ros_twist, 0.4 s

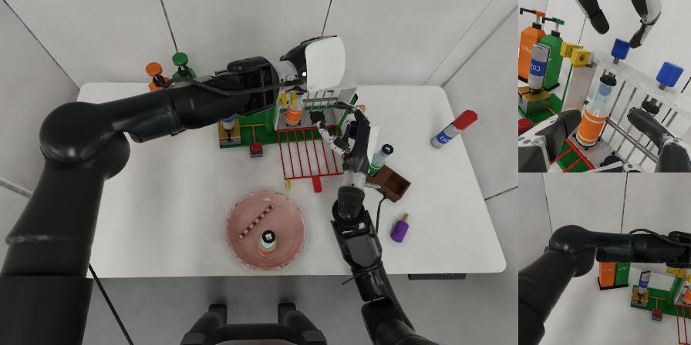R 530 -186 185, 73 67 -10, 66 -67 34, 43, tips 4 116 185, 6 182 179, 0 118 110, -25 125 117, -49 124 113. L 587 -121 256, 70 8 -71, 11 -99 0, 37, tips 5 122 190, 5 176 186, 10 119 114, 34 124 118, 58 125 113. Camera 151 2 717, 40 -3 -92, -2 -100 3

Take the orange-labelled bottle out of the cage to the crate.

right_twist: {linear: {x: 0.029, y: 0.051, z: -0.025}, angular: {x: 0.56, y: 0.22, z: 0.11}}
right_gripper: {position: 0.040}
right_thumb: {thumb_x: 0.000, thumb_y: 0.000, thumb_z: 0.000}
right_index: {index_x: 0.000, index_y: 0.000, index_z: 0.000}
right_middle: {middle_x: 0.000, middle_y: 0.000, middle_z: 0.000}
right_ring: {ring_x: 0.000, ring_y: 0.000, ring_z: 0.000}
right_little: {little_x: 0.000, little_y: 0.000, little_z: 0.000}
left_twist: {linear: {x: 0.000, y: 0.000, z: 0.000}, angular: {x: 0.00, y: 0.00, z: 0.00}}
left_gripper: {position: 0.043}
left_thumb: {thumb_x: 0.000, thumb_y: 0.000, thumb_z: 0.000}
left_index: {index_x: 0.000, index_y: 0.000, index_z: 0.000}
left_middle: {middle_x: 0.000, middle_y: 0.000, middle_z: 0.000}
left_ring: {ring_x: 0.000, ring_y: 0.000, ring_z: 0.000}
left_little: {little_x: 0.000, little_y: 0.000, little_z: 0.000}
